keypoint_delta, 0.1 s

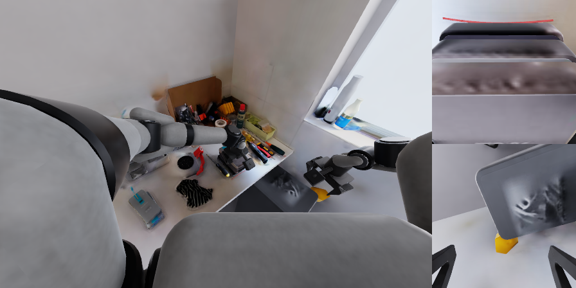R 399 482 264, 0 100 0, -34 0 94, 89. L 82 550 432, -11 98 14, -82 -1 -57, 67. Base. Camera 620, 0 71 70, 100 0 0

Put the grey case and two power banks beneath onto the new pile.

R500500500 L504493497515501512487500491 B500500500
